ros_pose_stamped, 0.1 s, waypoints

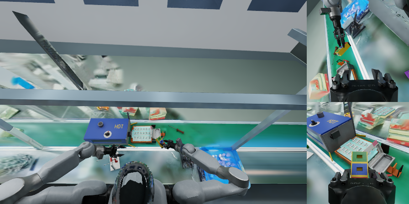R 454 -166 171, 48 64 -60, 70 -69 -18, 46. L 314 154 305, 23 -73 -65, -76 28 -59, 55. Camera -62 -48 1348, 66 -2 -75, 0 -100 3
right_pose: {position: {x: 0.4542, y: -0.1658, z: 0.1714}, orientation: {x: -0.840, y: -0.307, z: -0.376, w: 0.243}}
right_gripper: {position: 0.0460}
left_pose: {position: {x: 0.3144, y: 0.1537, z: 0.3049}, orientation: {x: 0.435, y: -0.797, z: 0.412, w: 0.082}}
left_gripper: {position: 0.0554}

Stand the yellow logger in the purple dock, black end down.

right_pose: {position: {x: 0.3895, y: -0.1438, z: 0.1882}, orientation: {x: -0.751, y: -0.412, z: -0.378, w: 0.352}}
right_gripper: {position: 0.0007}
left_pose: {position: {x: 0.2923, y: 0.1005, z: 0.2715}, orientation: {x: 0.293, y: -0.877, z: 0.357, w: 0.132}}
left_gripper: {position: 0.0559}
